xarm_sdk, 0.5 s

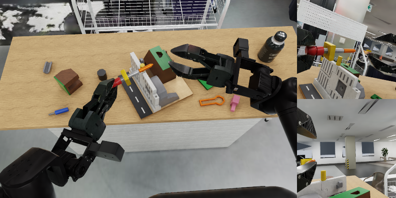R 524 -32 311, 35 94 3, -2 4 -100, 52. L 474 141 265, 90 -42 -7, -20 -26 -94, 18. Camera 136 55 827, 45 -2 -89, -5 -100 0
right.set_servo_cartesian([524.2, -32.0, 311.3, -88.0, 1.8, -20.3])
right.set_gripper_position(466)
left.set_servo_cartesian([474.1, 141.0, 264.8, -94.5, -18.6, -113.6])
left.set_gripper_position(160)

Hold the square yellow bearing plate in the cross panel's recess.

right.set_servo_cartesian([524.1, -31.8, 310.8, -88.1, 1.8, -20.3])
right.set_gripper_position(465)
left.set_servo_cartesian([442.8, 174.3, 212.6, -97.4, -15.4, -110.1])
left.set_gripper_position(0)
